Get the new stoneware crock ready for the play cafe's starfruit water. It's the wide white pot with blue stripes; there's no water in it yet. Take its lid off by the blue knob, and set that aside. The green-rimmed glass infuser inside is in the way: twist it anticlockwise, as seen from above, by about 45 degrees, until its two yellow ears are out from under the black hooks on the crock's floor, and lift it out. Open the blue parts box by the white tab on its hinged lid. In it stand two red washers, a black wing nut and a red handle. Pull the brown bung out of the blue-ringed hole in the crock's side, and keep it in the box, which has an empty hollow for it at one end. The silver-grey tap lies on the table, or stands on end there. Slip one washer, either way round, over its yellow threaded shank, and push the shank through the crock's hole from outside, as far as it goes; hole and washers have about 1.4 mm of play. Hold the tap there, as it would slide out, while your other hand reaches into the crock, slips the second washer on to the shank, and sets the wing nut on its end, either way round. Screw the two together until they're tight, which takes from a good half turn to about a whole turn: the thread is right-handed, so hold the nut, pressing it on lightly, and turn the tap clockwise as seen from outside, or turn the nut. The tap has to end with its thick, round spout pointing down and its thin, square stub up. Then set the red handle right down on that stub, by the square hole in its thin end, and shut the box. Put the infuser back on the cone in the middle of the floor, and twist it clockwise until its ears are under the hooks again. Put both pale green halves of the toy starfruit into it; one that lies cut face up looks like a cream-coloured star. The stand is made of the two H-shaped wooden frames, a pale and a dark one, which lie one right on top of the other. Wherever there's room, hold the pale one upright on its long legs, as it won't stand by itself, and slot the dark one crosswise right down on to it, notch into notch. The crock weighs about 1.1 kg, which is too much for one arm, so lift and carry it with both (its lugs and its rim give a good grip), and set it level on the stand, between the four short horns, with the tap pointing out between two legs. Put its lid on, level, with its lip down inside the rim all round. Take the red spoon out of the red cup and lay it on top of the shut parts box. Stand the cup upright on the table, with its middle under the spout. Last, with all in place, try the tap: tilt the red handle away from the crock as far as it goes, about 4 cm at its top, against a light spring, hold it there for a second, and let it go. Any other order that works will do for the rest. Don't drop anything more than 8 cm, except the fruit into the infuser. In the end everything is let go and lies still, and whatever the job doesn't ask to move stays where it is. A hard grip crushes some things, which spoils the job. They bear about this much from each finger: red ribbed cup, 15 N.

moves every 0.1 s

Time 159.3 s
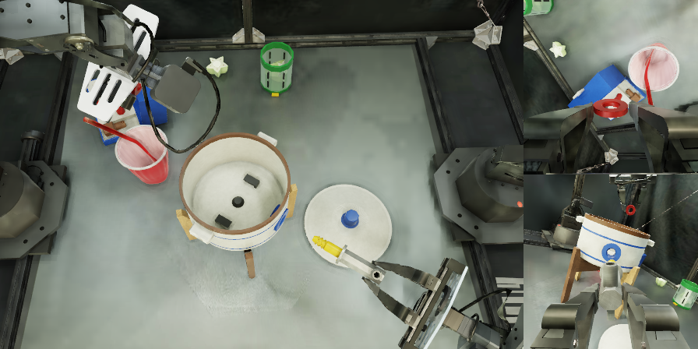C564 R537660291415503552550474583022 L451632354503593537546465582035

L531493468508510496490
L531494467508510496490
L522494478506507496490
L522494478506506495490
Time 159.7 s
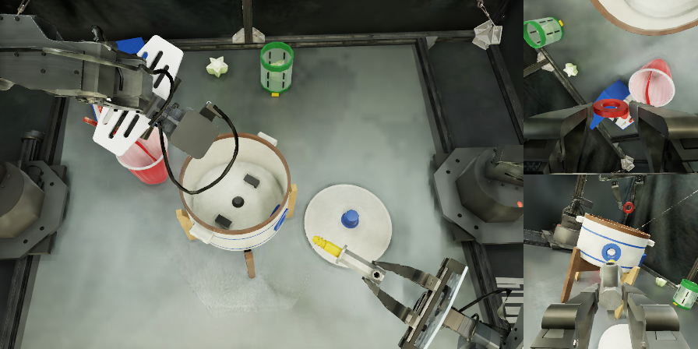C564 R537660291415503552550474583022 L460632345509589544554459573035

L526493475506506494490
L531494468507507493490
L523494475505506494490
L523494475505505494490
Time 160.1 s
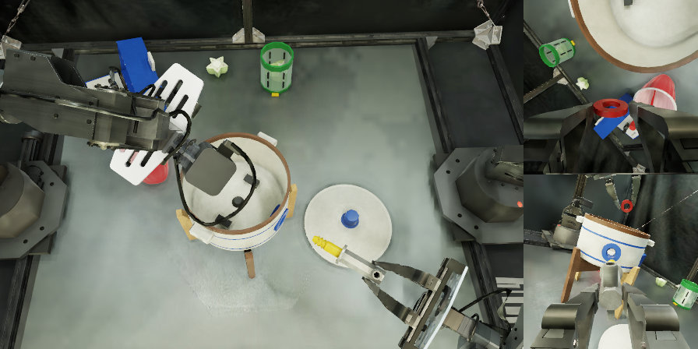C564 R537660291415503552550474583022 L469632337516586549558452565035

L526492474505504492490
L529492468506506491490
L521492474504505493490
L522492475504504492490
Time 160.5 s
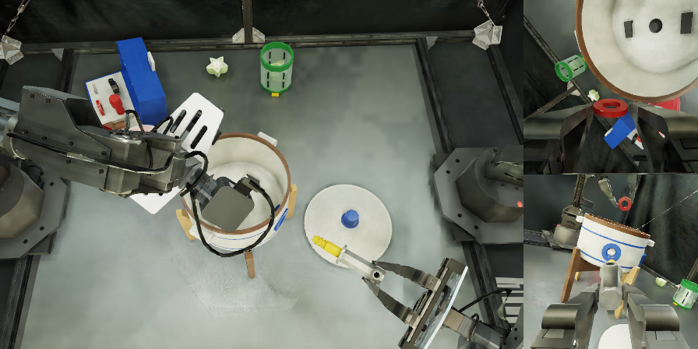C564 R537660291415503552550474583022 L477632329523582553560445558035

L526491473505503491490
L530491468505504490490
L521492474503503492490
L521491474503503491490
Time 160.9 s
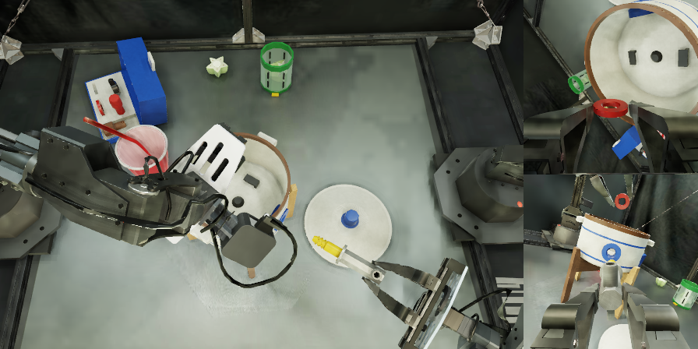C564 R537660291415503552550474583022 L486632321530577556559438553035

L525490473503502489490
L529490468503503487490
L521490475502502490490
L521492475502502489490
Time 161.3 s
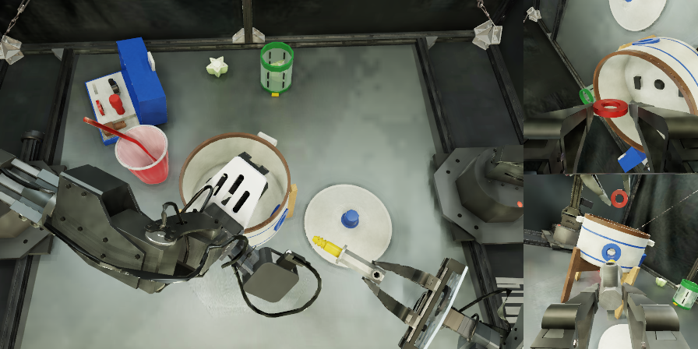C564 R537660291415503552550474583022 L495633313538571559555431548035

L525493472502501487490
L527494470502501486490
L523502469503501485490
L521510473503500484490
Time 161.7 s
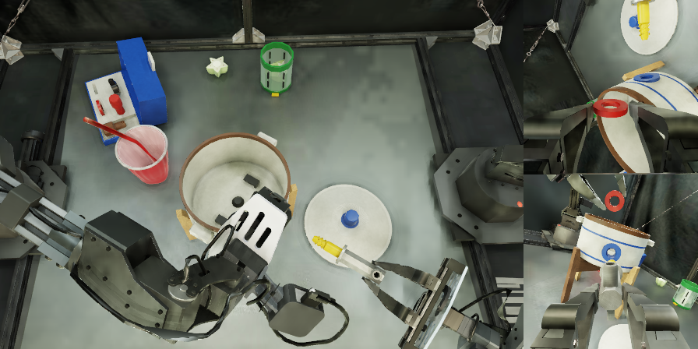C564 R537660291415503552550474583022 L504637305547563562546423544035

L516511478502500487490
L511516485502500488490
L508523489502499488490
L507528492502499489490
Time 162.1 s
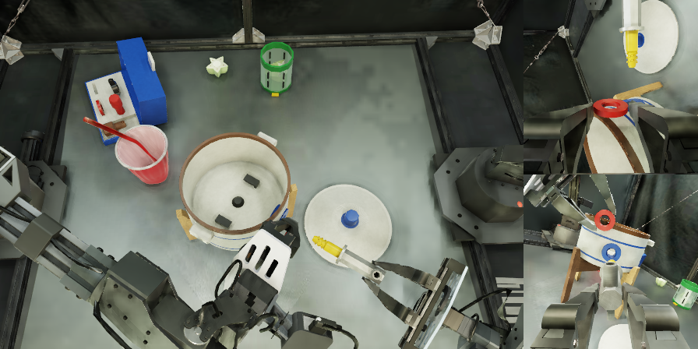C564 R537660291415503552550474583022 L509647301553555564535417543035

L508525496502500490490
L509520499501501492490
L509515501501500493490
L506506501500500494490
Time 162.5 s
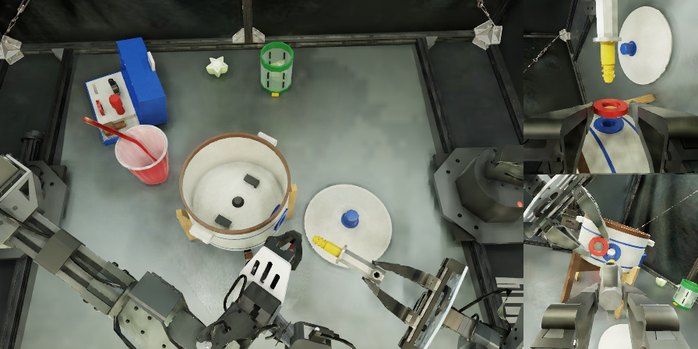C564 R537660291415503552550474583022 L512657301556551565531414541035

L507501505500500495490
L508498507499500496490
L509498509499499496490
L508496509499499496490
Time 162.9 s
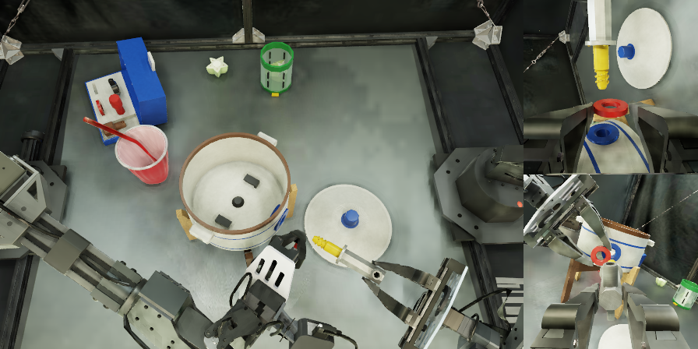C564 R537660291415503552550474583022 L514660303557550565530414541035

L507496507499499497490
L505494505500499497490
L504493505500499496490
L506492505499499496490
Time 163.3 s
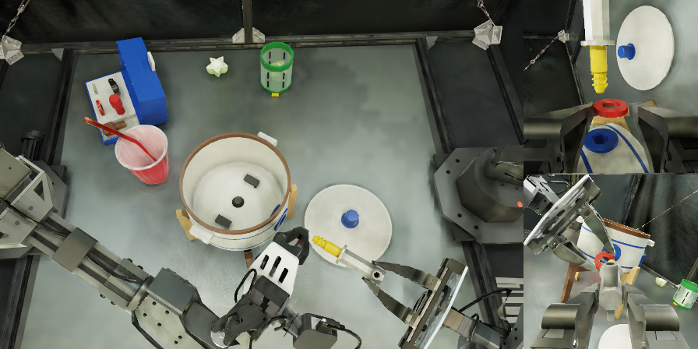C564 R537660291415503552550474583022 L515661304557550565530414540035

L506493506499499496490
L505491505499499496490
L504489503499499496490
L502490501499500496490
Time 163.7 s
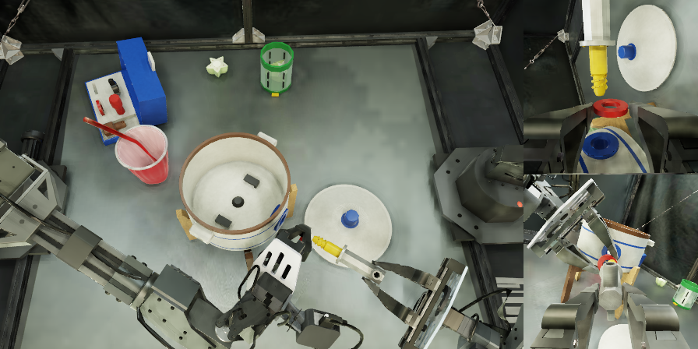C564 R537660291415503552550474583022 L516662306557550565530414540035

L502489500499500496490
L502488500499499496490
L501488500499499497490
L501488500499499497490
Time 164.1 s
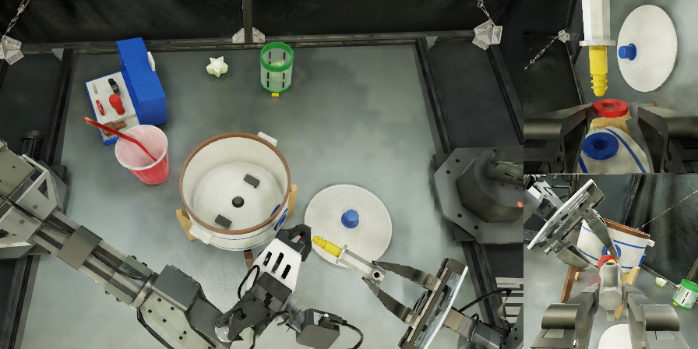C564 R537660291415503552550474583022 L516662306557550566529413540035

L502490499499500497490
L502490499
L501493499
L501494500
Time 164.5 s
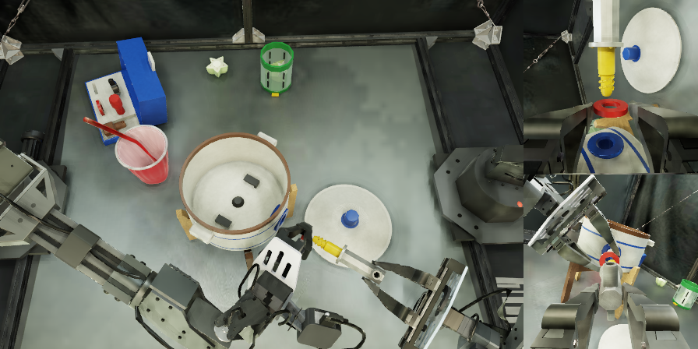C564 R537660291415503552550474583022 L516660306558549565528413541035

L500497499
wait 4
R499500501
L500500501
R498500501 L500500500
R497500502 L501499501499501500490
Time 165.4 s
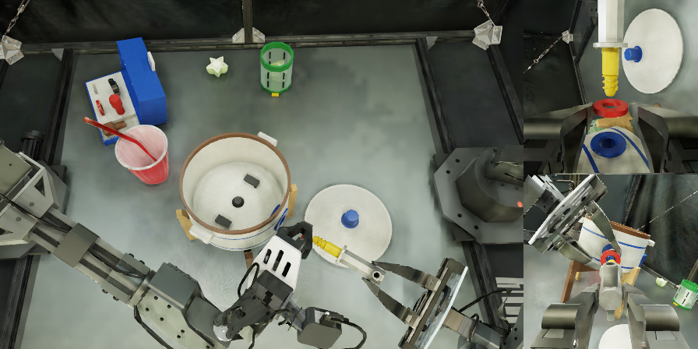C564 R537660290415503552550474583022 L516660306558549565527413541035

R495499503
R494499504
R493499506500501501490 L499502502
R492499507 L499503502
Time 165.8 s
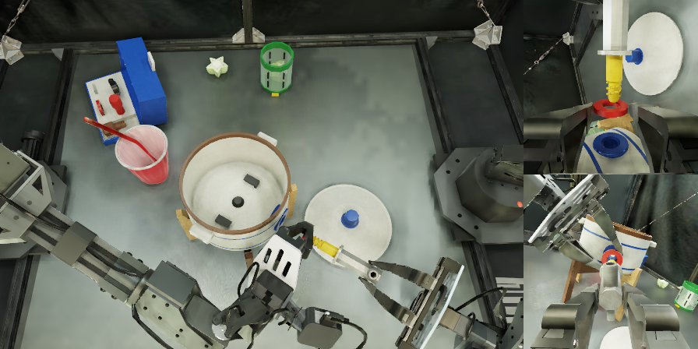C564 R536660291414503552549474583022 L517659305559549564527413541035

R491499508 L500502502
R490500508 L500501502
R490500508
R491500508
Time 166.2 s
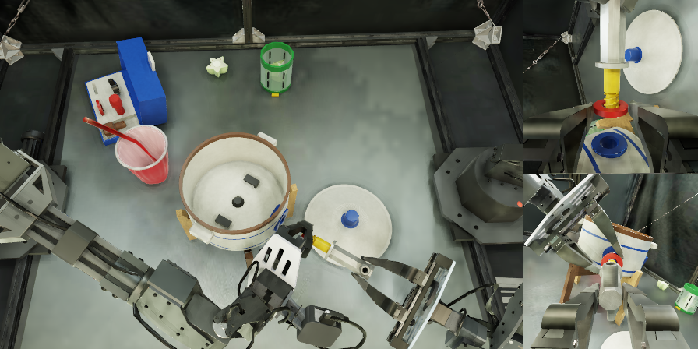C564 R533660293415502552550474583022 L516660306558549564528413542035

R493499507
R493499506
R492498507
R493499506
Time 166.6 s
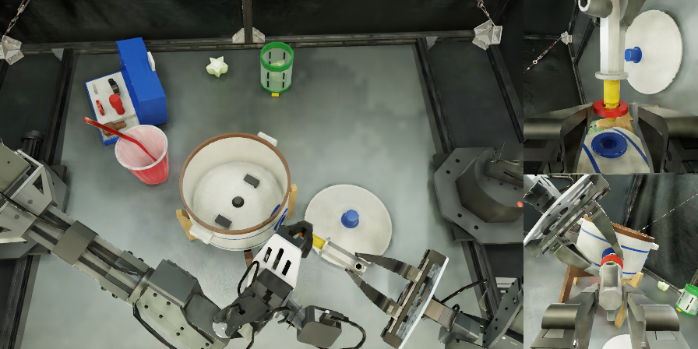C564 R531660294415502552550474583022 L516659306558549564528413542035

R494499506
R496499504
R497499503
R498499503
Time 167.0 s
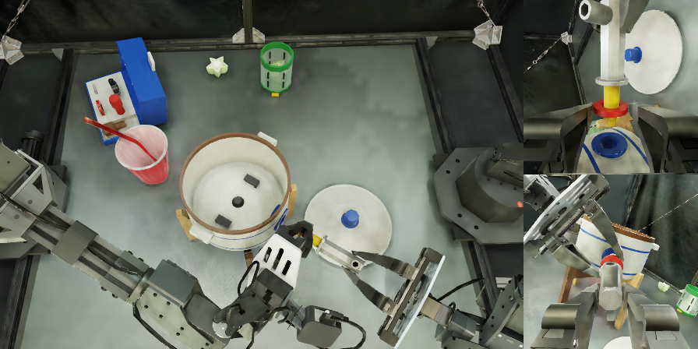C564 R530660295415502552550474583022 L516659306558549564528413541035

R498499503
R498499503
R499499502
R499499502
R498499502
hold
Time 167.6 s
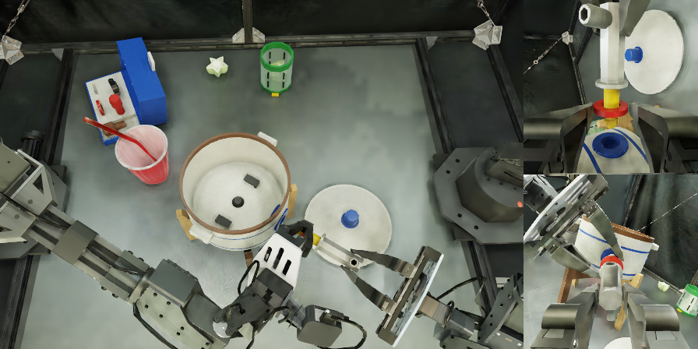C564 R530660295415502552550474583022 L517659306559549565527413541035

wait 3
L501501499
R500500500 L501501498
R499500501 L503500497
R498500502 L505500496
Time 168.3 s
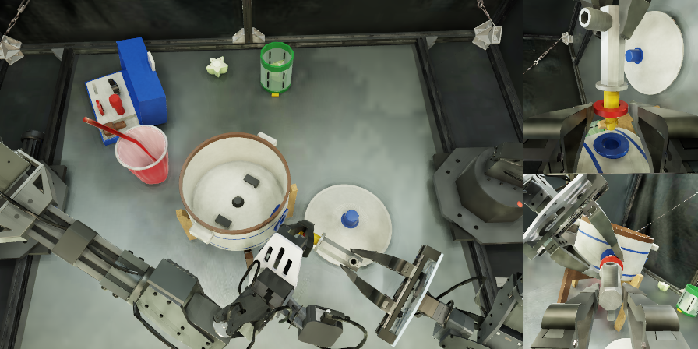C564 R529659295415502552550475583022 L517659306559549564527413542035

R496501503 L507502495
R496501503 L507504495
R496502503 L506504496
R498502502 L505504496
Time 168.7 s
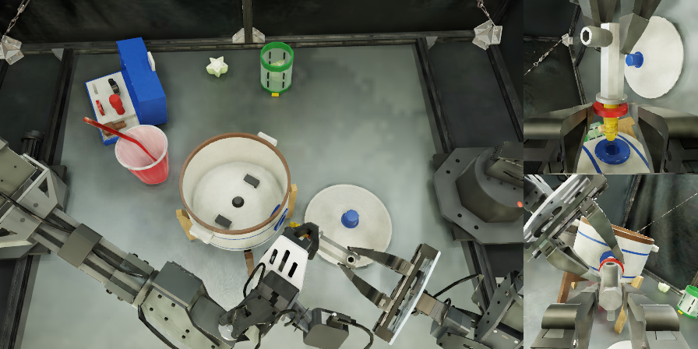C564 R528659296415502552550475583022 L519658305559549564527413542035

R498503502 L504504497
R499502501 L503504498
R499502501 L502503498
R499502501 L502504499
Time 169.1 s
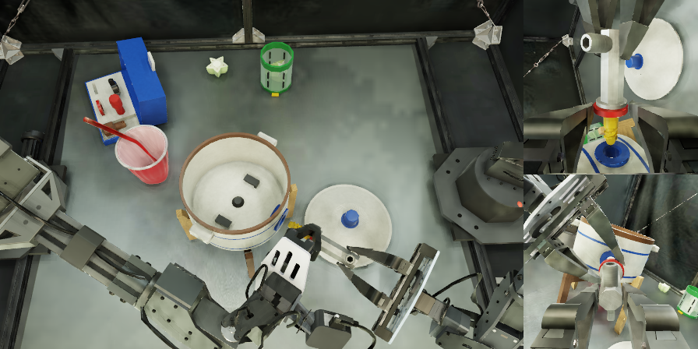C564 R528659296415502552550475583022 L519659304559549564527413542035

R499502501 L501503499
R499502501 L500503499
L500502499
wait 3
L500501499500500500514
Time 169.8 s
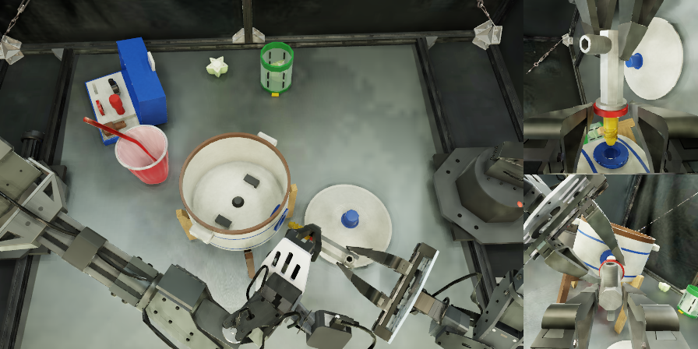C564 R528660296415503552550475583022 L519659304558549565527413541036

L500501499500500500514
L500501499500500500511
hold
R501500499
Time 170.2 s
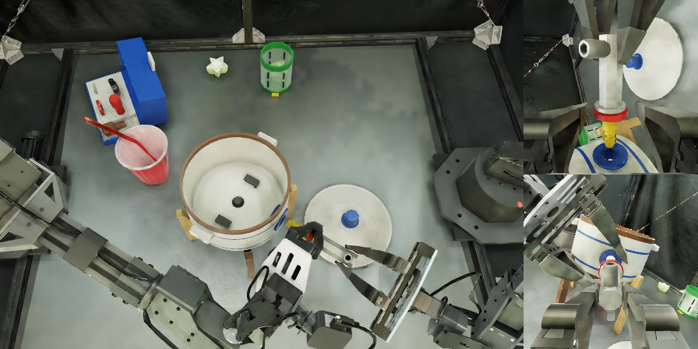C564 R528660297415502553550475582022 L519659304558549565527413541047

R501500499
R501500498
R501500498 L496497496
L493495492
L488489486
L483484479
L482477479
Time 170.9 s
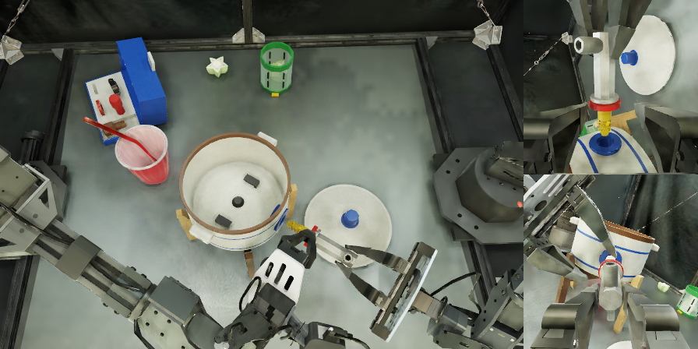C564 R528660297415503553551474582022 L516658300557549566528413540047

R500500500 L484470483
L487460492
R499501501 L490454499
L493460501
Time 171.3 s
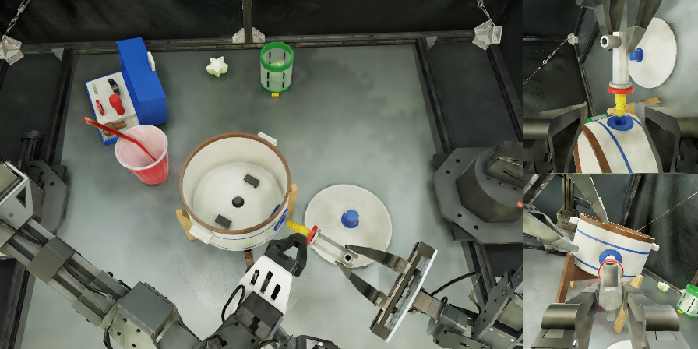C564 R528660297415503553551475582022 L512648297558549565528413540047

R498500501 L492460504
R497500502 L490457506498499500500
R496500502 L489455507
R494500504 L483461513496500504500
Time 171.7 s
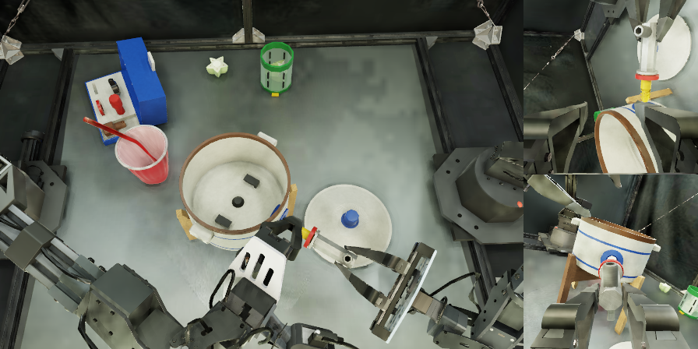C564 R527660296415502552550475583022 L509636299556550565530414541047

R492500506 L476467520495501507500
R493500507 L479475519495501507500
R494500507 L476487526495500509500
R494500507 L472496530494500511500
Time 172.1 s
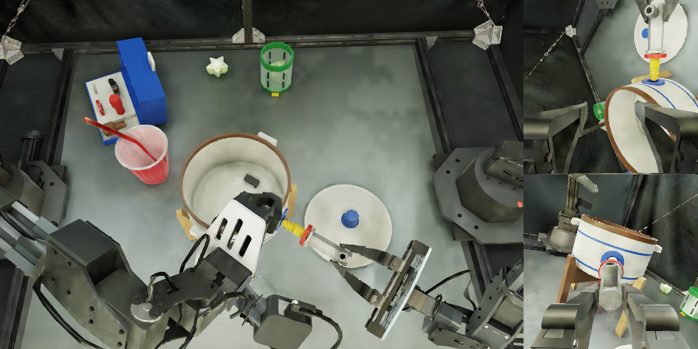C564 R526660297415502552550475583022 L501629303553559561538420546047

R493500507 L469498534493500512500
R493500507 L468498536492500511500
R493500506 L468501535491500511500
R494500506 L468503534491500511500
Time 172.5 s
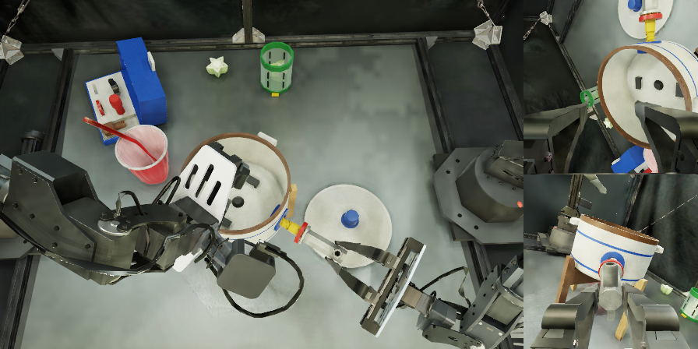C564 R524660299415502552550475583022 L489628314545572554548430553047

R495500505 L478504524494500508500
R496500505 L478503524493499507500
R496500505 L474505525491499508500
R495500506 L470504531490498508500
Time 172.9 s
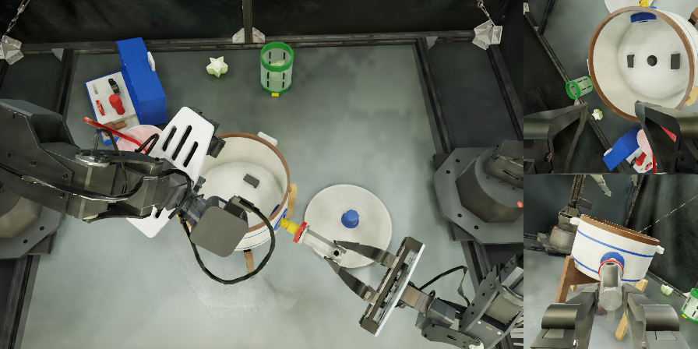C564 R524660299414502552549474583022 L480628321538580546553440560047

R495499505 L479504524493498506500
R496500505 L479505523492498505500
R497499504 L475507525491498505500
R498500504 L470505531489497505500
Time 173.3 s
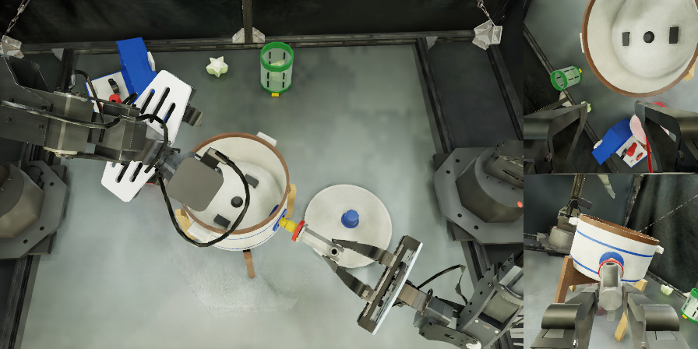C564 R523660299415502552550474583022 L471628329534586538553449567047

R498499503 L478506523492498505500
R499500502 L478506522492497504500
R499499502 L475508523490496504500
L471507529488494503500
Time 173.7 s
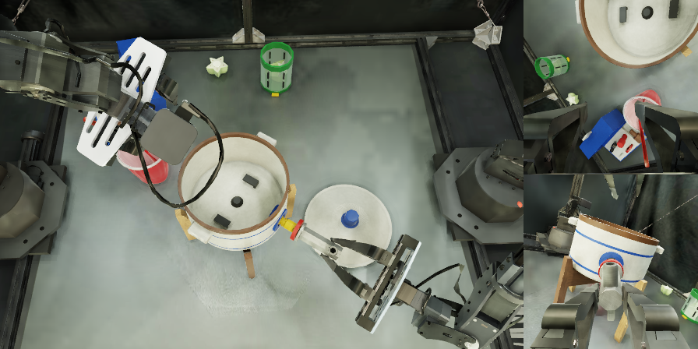C564 R522660300415502552550474583022 L463628337530591530551458575047

L479507522492495503500
L480508521492495502500
L476508522490494501500
L472507529488492500500
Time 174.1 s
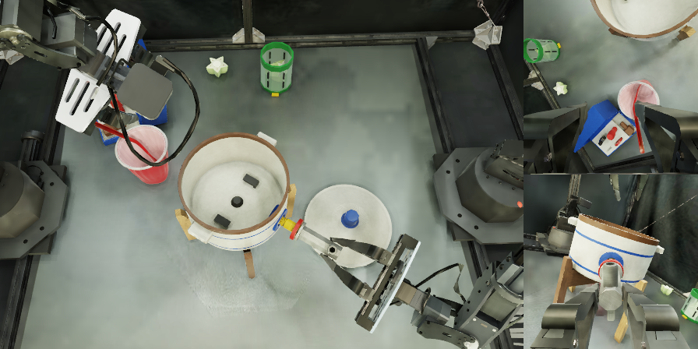C564 R522660300415503552550475583022 L454628344529593522545466583047

L471508531488490500500
L471509529488489499500
L474509525489490499500
L475508525489489498500
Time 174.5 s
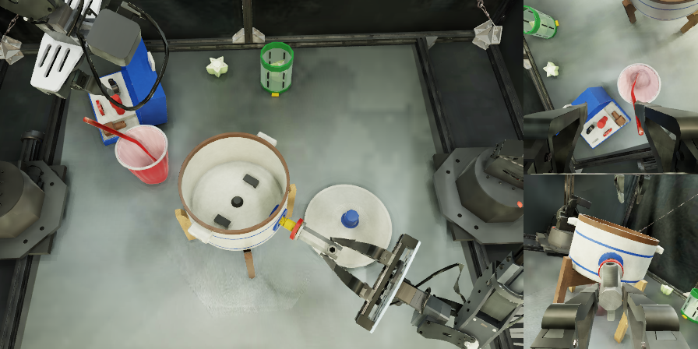C564 R522660300415503552550475583022 L444628354531594515532475591047

L474509526489487497500
L479509522491489497500
L479509523492488496500
L478509523491487495500
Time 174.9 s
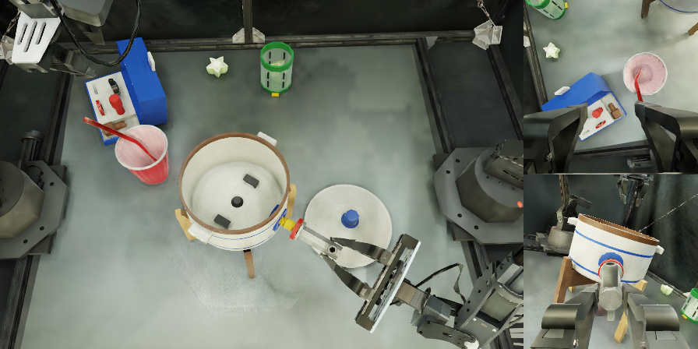C564 R522660300415503552550475583022 L435628362535593512516481597047

L482509520492489496500
L481508522492487496500
L480509523492486494500
L483508519493488496500
